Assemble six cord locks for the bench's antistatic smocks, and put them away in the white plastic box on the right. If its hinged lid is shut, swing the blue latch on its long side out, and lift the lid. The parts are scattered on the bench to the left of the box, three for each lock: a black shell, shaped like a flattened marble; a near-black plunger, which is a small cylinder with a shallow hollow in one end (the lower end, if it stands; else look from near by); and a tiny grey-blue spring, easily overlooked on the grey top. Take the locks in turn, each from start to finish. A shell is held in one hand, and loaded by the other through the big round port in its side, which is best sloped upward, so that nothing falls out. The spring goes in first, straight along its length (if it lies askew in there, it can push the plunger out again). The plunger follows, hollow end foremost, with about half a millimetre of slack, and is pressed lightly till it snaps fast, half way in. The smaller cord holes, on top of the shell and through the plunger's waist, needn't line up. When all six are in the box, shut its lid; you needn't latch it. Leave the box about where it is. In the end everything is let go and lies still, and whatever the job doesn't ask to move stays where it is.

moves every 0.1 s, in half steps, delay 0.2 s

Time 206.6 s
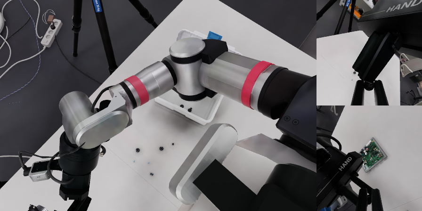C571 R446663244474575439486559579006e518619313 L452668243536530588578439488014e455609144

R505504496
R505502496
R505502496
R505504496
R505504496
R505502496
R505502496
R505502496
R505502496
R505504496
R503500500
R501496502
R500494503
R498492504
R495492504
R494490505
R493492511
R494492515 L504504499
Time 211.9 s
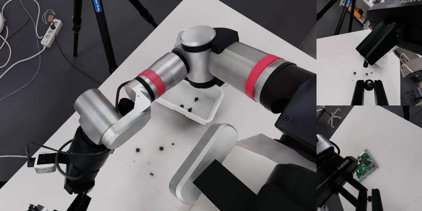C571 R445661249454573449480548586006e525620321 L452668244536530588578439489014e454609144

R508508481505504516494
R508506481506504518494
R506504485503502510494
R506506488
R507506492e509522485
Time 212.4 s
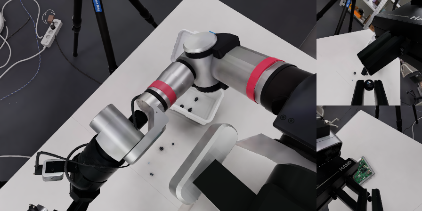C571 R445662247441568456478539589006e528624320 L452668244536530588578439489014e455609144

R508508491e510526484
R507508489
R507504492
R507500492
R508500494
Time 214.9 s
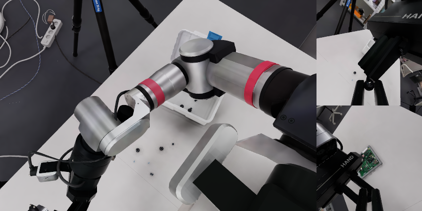C571 R447663245460574446481551584006e524624316 L452668243536530588578439489014e455609144

R503504495498496491494
R503504495498496491494
R503504495497496490494
R503504495497496492494
R503504495497496492494
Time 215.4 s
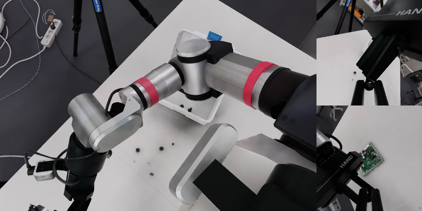C571 R447663245466575443483555582006e522623314 L452668243536530588578439489014e455609144

R503506495498498494494
R502506493498498494494
R503506495498496494494
R503506495498496491494e489488499
R503506495498496491494e489486499
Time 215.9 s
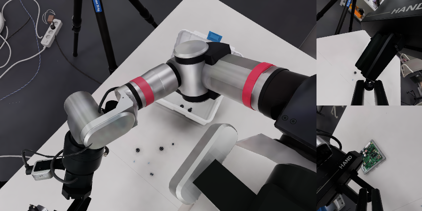C571 R446664245471575440484558580006e521622313 L452668243536530588578439489014e455609144

R503506495498496494494
R506506495
R506506495
R506506495
R506506495
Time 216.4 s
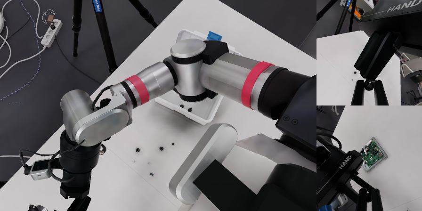C571 R446664245475575438485560579006e519620313 L452668243536530588578439489014e455609144

R506506495
R506506495
R506506495
R506506495
R506506495
R506506495
R506506495
R506506495
R506506495
R506506495
R506506495
R505504496
R503502498
R503502498
R503502498
R503502498
R503502498
R503504498
R503504498
R503502498
R503502498
R503504498
R503504498
R503502498
R503502498
R503504498
R502500499
R500498500
R497494502
R497494502
R496492501
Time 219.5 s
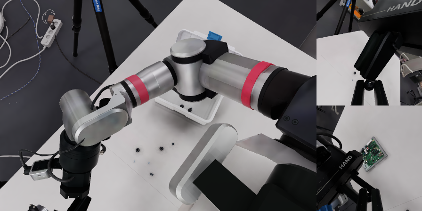C571 R446663245476575438485560579006e519620313 L452668244536530588578439489014e455609144

R494488499
R495488507 L499504498
R497492512 L499504498
R497496510e499488511
R499496511e499486511
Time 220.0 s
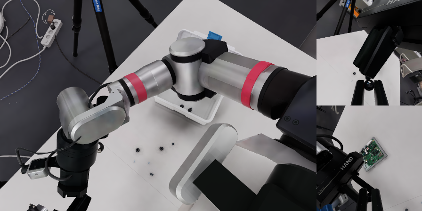C571 R445662246476575438485560579006e518619313 L452667244536530588578439488014e454609144

R500496513
R499496511
R501498507
R502498509
R502498512
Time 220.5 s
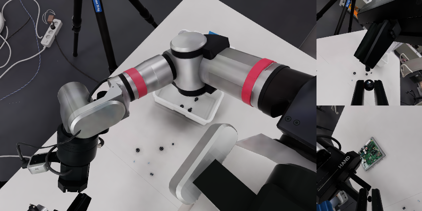C571 R445662249476575439485560579006e519617315 L452668244536530588578439488014e454609144

R502500509
R502500509
R503500508
R502498506
R502498506
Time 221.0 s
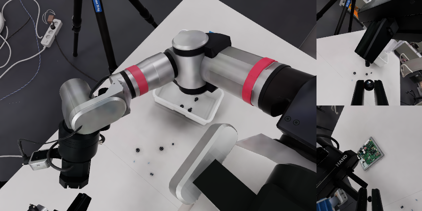C571 R446662251476575439485560579006e519617316 L452668244536530588578439488014e454609144

R502498506
R502500506
R502500506
R502498509
R502498509
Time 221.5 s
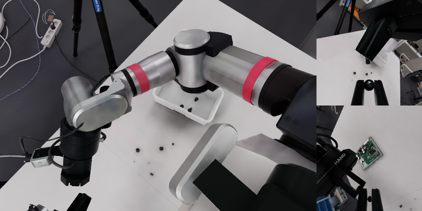C571 R446662252476575439485560579006e520618317 L452668244536530588578439488014e454609144

R502498506
R502500506
R501498504
R501498502
hold
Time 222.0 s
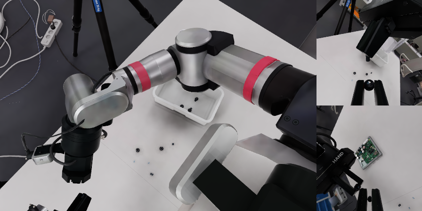C571 R447662254476575439485560579006e521618318 L452668244536530588578439488014e454609144

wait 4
R497498490506506513494
R494496479512510528494
R499498483508504519494
R500498484508506517494
R495498481511510524494
R500498477509504521494
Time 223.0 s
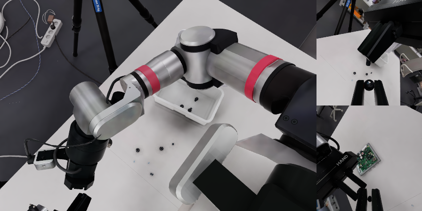C571 R446661251463574445482553583006e524619320 L452668244536530588578439488014e454609144

R502502486505504516494
R502504486506504518494
R504506482509504518494
R502504480508504517494
R505502483503502510494
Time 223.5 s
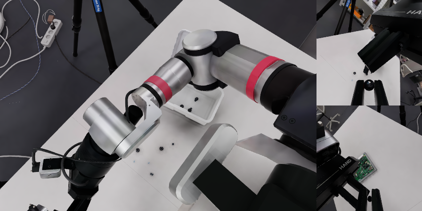C571 R445661247445570454479541589006e527623320 L452668244536530588578439488014e454609144

R505506491
R505508493e510522487
R505508491e510526484
R505506491
R507504492
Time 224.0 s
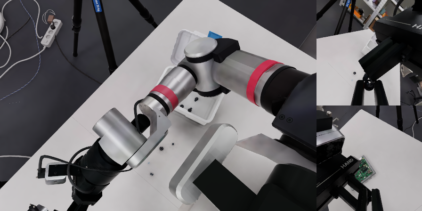C571 R446663245441568456478539589006e529627318 L452668244536530588578439489014e454609144

R508502494
R506502495
R505504496
R505502496e505514491
R506502498500498497494e505512491
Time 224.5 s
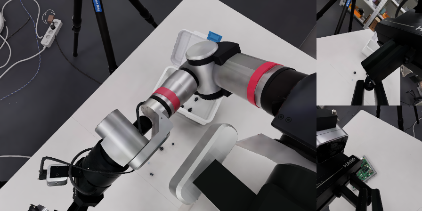C571 R447662244441567456478539589006e530629317 L452668243536530588578439489014e455609144

R506500498
R508498497
R505500496497498492494
R502502496496496488494
R502502496496494488494
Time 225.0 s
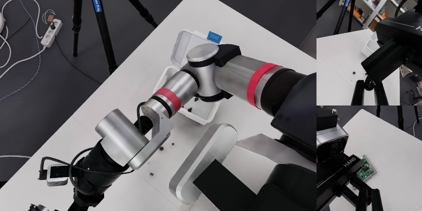C571 R448662244442568455478540589006e530630316 L453668244537530588578439488014e455609144

R502502496496496488494
R502502496496496488494
R502502496496494488494
R503502495495496491494
R503502495497496492494
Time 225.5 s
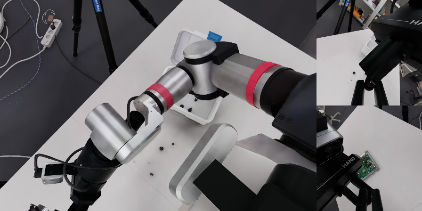C571 R447662244452572450480546586006e527627316 L453668244537530588578439488014e455609144

R503502495498496491494
R503502495497496490494
R503504495495496491494
R503504495495496491494
R503502495497494490494
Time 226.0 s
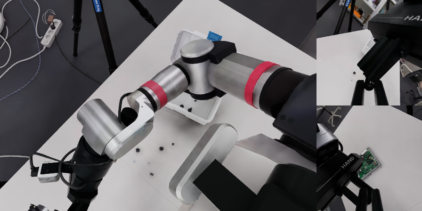C571 R447663244457573447481550585006e525625316 L453668244537530588578439488014e455609144

R505502493497494490494
R506502495497496492494
R506504495497496492494
R505504493497494490494
R505504493497494490494
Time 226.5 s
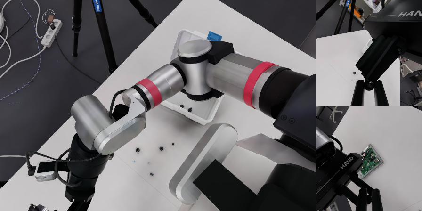C571 R446663245463574444483554583006e523624315 L452668244536530588578439488014e455609144

R505504493498496491494
R505504493497496492494
R505504493497496492494
R505504493498496494494
R505504493498496494494e490488500
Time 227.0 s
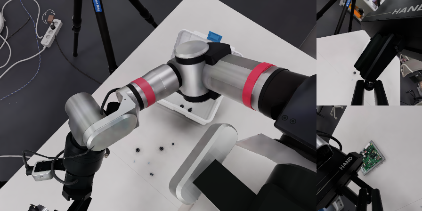C571 R446664244469575441485557581006e521623313 L452668243536530588578439489014e455609144

R505504493497496492494e490488500
R506504495498496494494
R505504493498496494494
R508504494499496496494
R509504493
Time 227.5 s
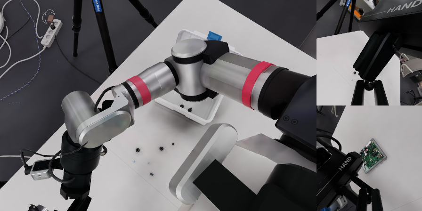C571 R446664244473575439486559579006e519621313 L452668243536530588578439489014e455609144

R511504494
R509504495
R508504494
R508504494
R508504494
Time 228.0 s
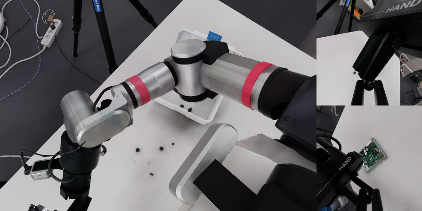C571 R446664245474575439486560579006e519621313 L452668244536530588578439488014e455609144

R508504494
R508504494
R508504494
R508504494
R508504494
R508504494
R508504494
R508504494
R506502495
R506500495
R506500495
R506500495
R506502495
R506502495
R505502496
R505502496
R505502496
R505502496
R505502496
R505502496
R505502496
R505502496
R505502496
R503498498
R502496499
R500494500
R498492501
R497492502
R495490504
R495490509 L503502498
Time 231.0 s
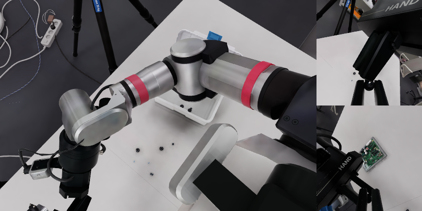C571 R446663245475575439486560579006e519620313 L452668244536530588578439488014e454609144

R496490514 L503502498
R496494518e500486513 L503502498
R495494517e500486513
R494494512
R496496511
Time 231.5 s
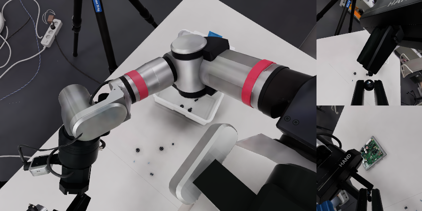C571 R446662248476575438486560579006e519618315 L452668244536530588578439489014e454609144

R497498512
R499498511
R500498510
R499498508
R497498510
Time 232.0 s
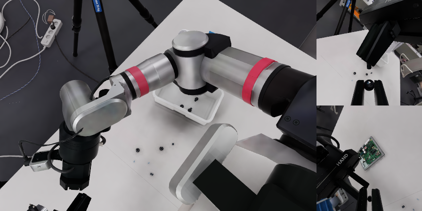C571 R446662250476575439486560579006e519618316 L452668244536530588578439489014e455609144

R499498508
R499498508
R499498508
R499498508
R499498508
